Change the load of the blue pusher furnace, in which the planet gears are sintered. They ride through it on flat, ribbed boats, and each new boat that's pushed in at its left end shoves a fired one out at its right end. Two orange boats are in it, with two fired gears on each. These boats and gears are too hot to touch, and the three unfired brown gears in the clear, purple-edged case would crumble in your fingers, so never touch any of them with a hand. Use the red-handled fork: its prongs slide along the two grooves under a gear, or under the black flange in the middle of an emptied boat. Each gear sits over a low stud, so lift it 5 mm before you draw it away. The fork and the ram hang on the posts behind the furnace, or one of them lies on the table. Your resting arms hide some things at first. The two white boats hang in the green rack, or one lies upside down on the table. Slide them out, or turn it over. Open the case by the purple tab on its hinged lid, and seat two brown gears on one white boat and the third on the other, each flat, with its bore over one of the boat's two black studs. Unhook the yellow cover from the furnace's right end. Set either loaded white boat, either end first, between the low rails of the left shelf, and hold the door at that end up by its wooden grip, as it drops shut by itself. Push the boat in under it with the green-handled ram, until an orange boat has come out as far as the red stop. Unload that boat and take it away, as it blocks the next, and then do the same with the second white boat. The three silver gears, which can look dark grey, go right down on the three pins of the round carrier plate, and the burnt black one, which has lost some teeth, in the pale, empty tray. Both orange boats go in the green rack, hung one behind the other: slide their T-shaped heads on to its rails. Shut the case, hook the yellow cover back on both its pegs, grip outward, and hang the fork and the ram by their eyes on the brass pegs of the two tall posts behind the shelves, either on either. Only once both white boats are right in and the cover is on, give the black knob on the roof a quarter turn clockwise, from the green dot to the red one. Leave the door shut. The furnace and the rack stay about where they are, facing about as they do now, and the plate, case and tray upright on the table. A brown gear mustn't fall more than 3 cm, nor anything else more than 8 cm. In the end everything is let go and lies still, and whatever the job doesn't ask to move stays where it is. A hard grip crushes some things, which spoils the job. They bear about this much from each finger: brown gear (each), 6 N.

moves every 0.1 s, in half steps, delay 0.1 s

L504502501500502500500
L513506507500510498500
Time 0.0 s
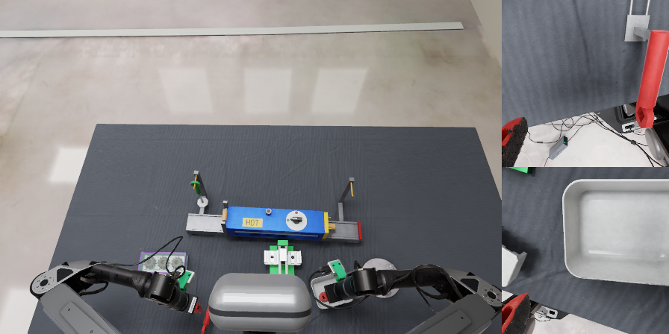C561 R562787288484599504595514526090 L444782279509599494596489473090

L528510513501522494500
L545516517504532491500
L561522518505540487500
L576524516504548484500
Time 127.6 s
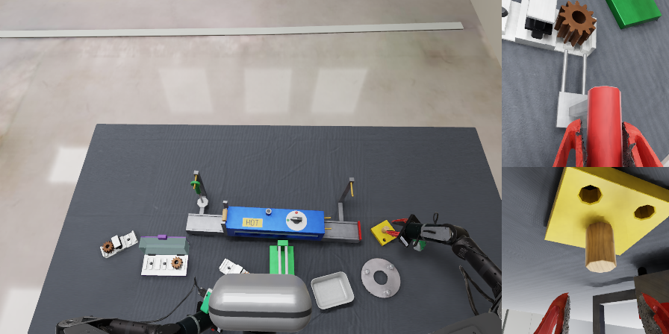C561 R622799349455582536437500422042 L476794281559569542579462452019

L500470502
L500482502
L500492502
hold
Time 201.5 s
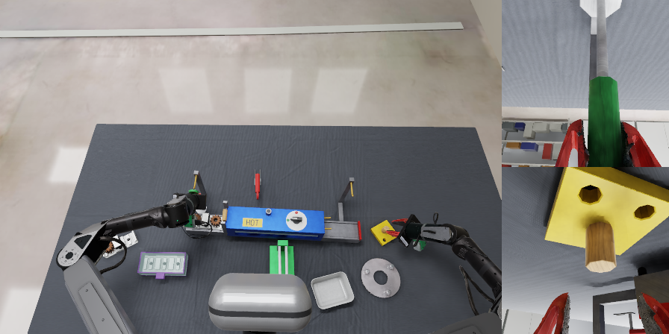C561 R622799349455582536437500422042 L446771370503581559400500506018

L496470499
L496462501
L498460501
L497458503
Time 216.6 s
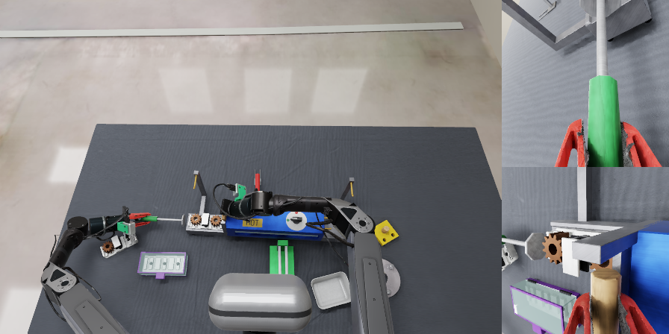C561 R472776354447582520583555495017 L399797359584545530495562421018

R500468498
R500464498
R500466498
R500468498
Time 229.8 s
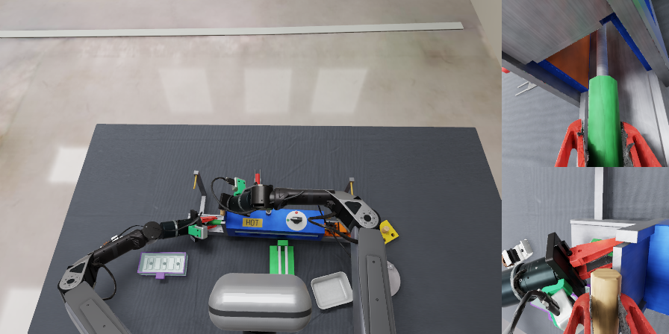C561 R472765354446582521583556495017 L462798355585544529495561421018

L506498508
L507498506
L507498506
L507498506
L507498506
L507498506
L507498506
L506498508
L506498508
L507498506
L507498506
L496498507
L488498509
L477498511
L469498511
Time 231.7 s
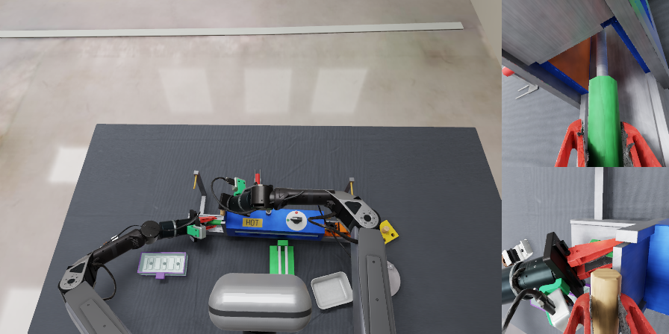C561 R472765354446582521583556495017 L461797354586542528496560420018

L437502514503494505490
L435504516503494505490
L435504516503492507490
L435504514503492507490
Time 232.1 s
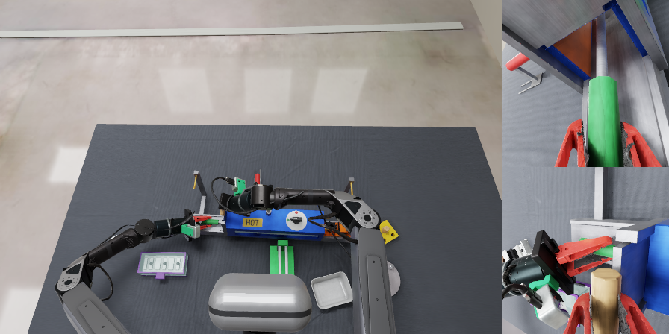C561 R472765354446582521583556495017 L457797355587542527495561421018

L435504516503492507490
L435504516503494507490
L435504516504494507490
L435504514504492507490
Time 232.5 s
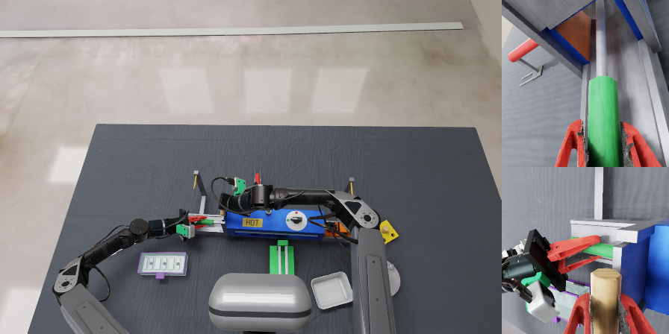C561 R472765354446582521583556495017 L451797355587542527495560420018

L435504514503492507490
L433502513503492507490
L433502513503494507490
L429504512503494507490
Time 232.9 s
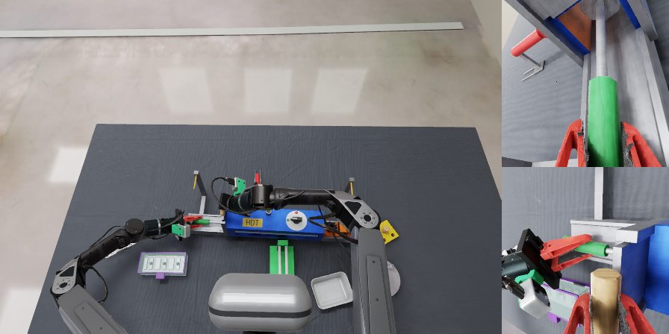C561 R472765354446582521583556495017 L449797355587542527495560420018

L424504511503492507490
L419504512503490507490
L429504514504490507490
L433504513503492507490
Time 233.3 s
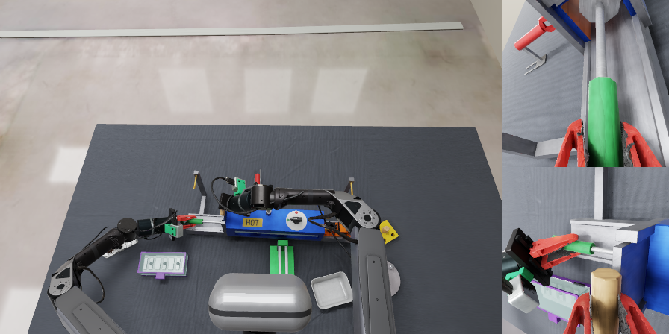C561 R472765354446582521583556495017 L442796355587541526495561421018

L435504514503492507490
L433504513502492509490
R500506500 L433500515502490509490
R500512500 L432496519504490507490
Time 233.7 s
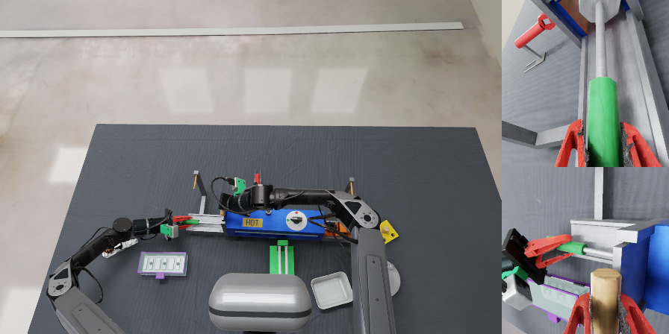C561 R472765354446582521583556495017 L438797355588541525494560421018

R501520502 L441488517504490507490
R500532502 L450480519503488507490
R500532502 L454478520504490507490
R500532502 L457478519504490507490
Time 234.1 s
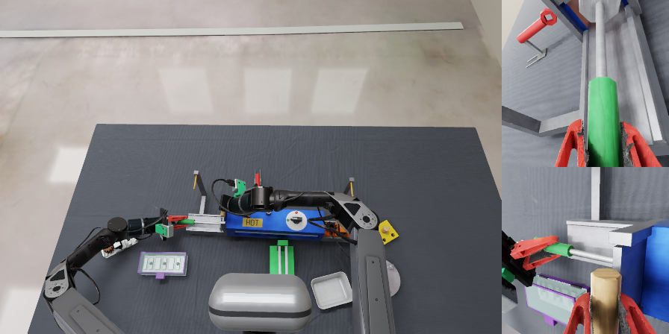C561 R472768354446582521583556496017 L435795355587542525494560420018

R500532502 L455476516504490507490
R500530502 L455478518504490507490
R500530502 L454478520504490507490
R501532504 L457474519504490507490
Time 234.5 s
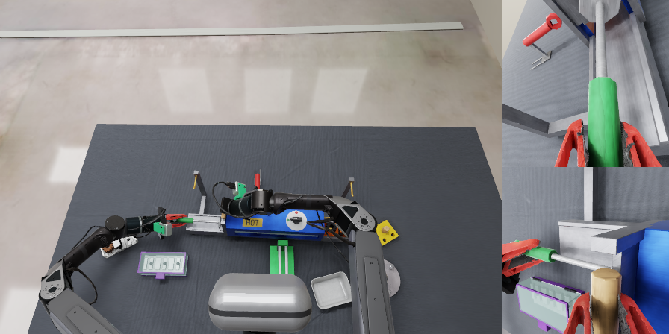C561 R472774354446582521583556496017 L434791355587542525494560420018

R501532504 L457476517504490507490
R501524504 L457484519504490507490
R501518504 L459492519505490505490
R501512504502500500516 L461496518505490505490
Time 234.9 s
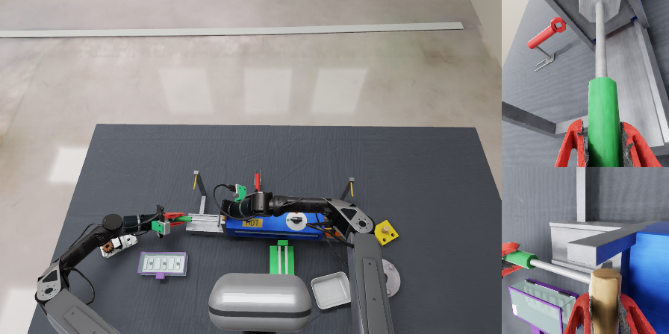C561 R472777354446582521583556496017 L434788355587542525493560420018

R501508504502500500516 L461498518503488507490
R501504504501500502513 L461500518503488507490
R499500512 L461498518505490505490
R499500512 L468498513503492505490
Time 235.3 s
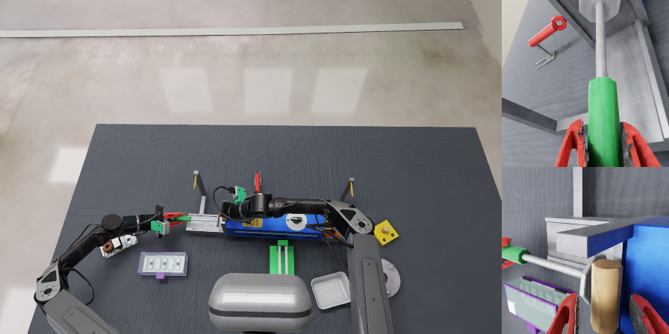C561 R472779353447582520583555496032 L432788355586543526494560420018

R500500510 L482498508501494502490
R500500508 L490498506
R507490504 L495500503
R512480501500502498500
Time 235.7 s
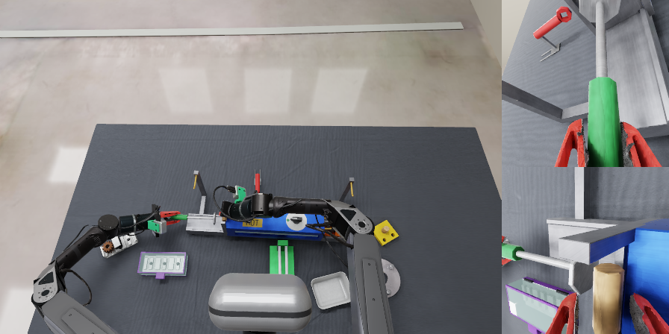C561 R472779353446582520583556496032 L430788356585544529495561421018

R512476501
R508472502
R509474498
R509474498
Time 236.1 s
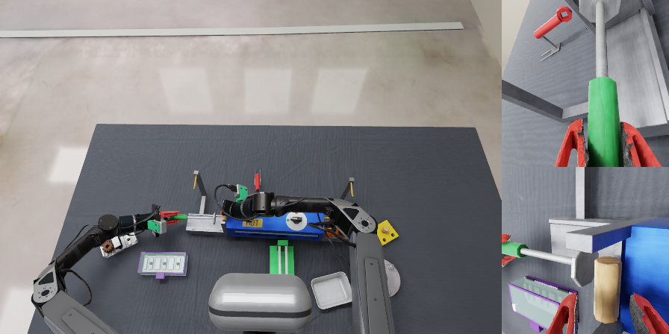C561 R473775353446582520583555496032 L430788356585544529495561421018

R506476499500500500508
R504476501500500500508
R504478501500500500505
R504482501
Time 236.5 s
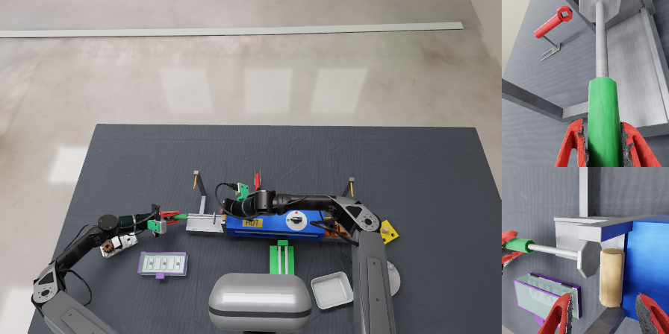C561 R474771353446582520583555496039 L429788357585544529496561421018

R502484500
R502484500
R502484500
R502484500
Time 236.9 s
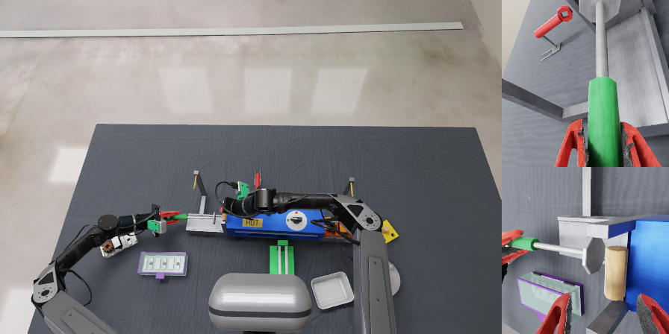C561 R474769353446582520583555496040 L429788357585544529496561421018

R502486500
R502486500
R502490500
R502490500
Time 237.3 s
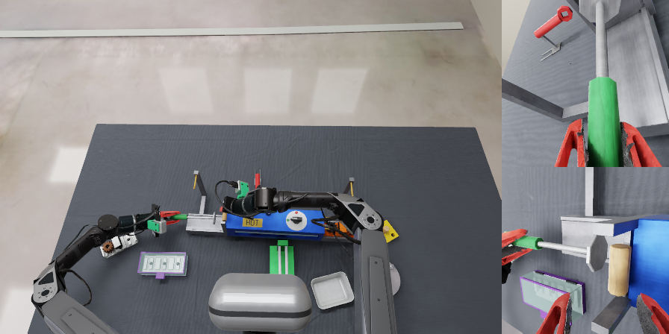C561 R475768353446582520583555496040 L429788357585544529496561421018

R502490500
R502488500
R502490500
R502490500
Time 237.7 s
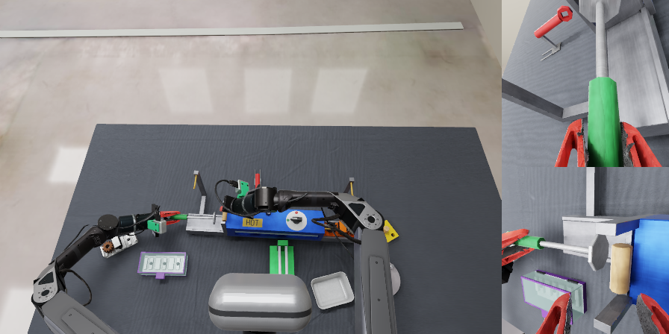C561 R475766353446582520583555496040 L429788357585544529496561421018

R502490500
R502490500
R502490500
R502490499
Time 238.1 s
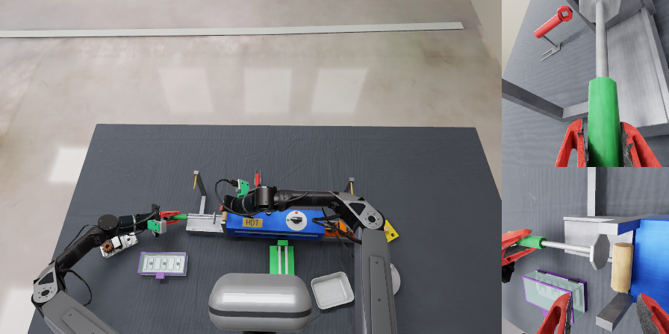C561 R475766353446582520583555496040 L429788357585544529496561421018

R502490499
R502490500
R502490500
R502492500
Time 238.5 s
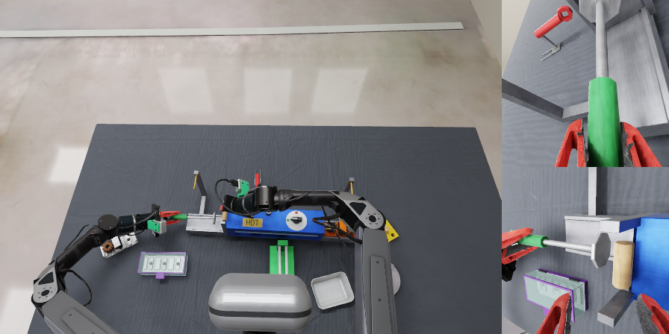C561 R475765352446582520583555496040 L429788357585544529496561421018

R502494500
R502494500
R502494500
hold
hold
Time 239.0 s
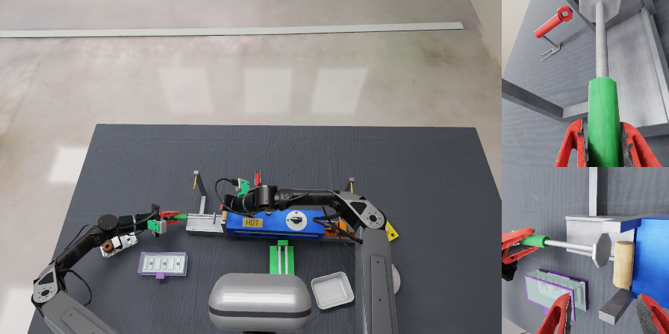C561 R475764353446582520583555496040 L429788357585544529496561421018

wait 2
L487502505489486495490
L453510516467454482490
L418522518451430472490
L418532501458442478490
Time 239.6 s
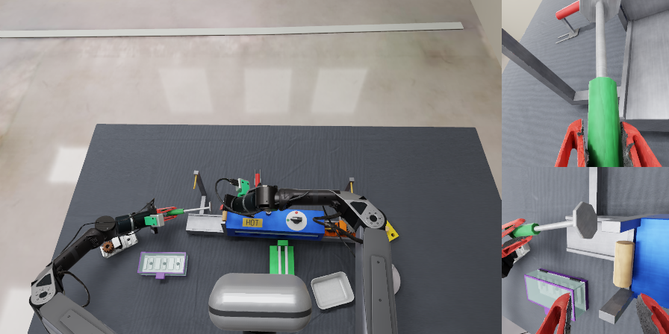C561 R475764353446582520583555496040 L424787361581541542519548415018

L455524490479476493490
L488512489494496499490
L504506493
L503506495
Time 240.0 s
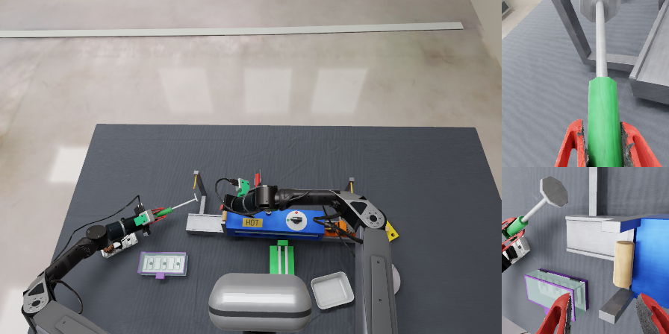C561 R475764353446582520583555496040 L415790362575542551539535415018

L503506495
L505506495
L503504495
L503502497
